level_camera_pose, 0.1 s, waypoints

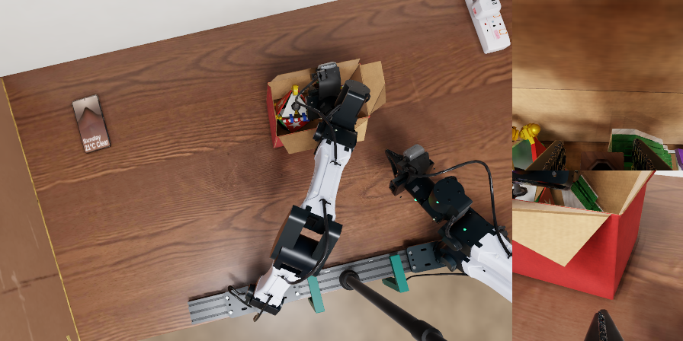R 327 883 154, -50 38 78, 84 0 54, 0. L 160 916 336, -17 64 75, 98 0 22, 35. Camera 1043, 0 99 13, 100 0 0
R582721289450538578584500554000 L540729334483564575598500522035

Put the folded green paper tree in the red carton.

R582721289450537578584500554000 L541718331484565574598500522036
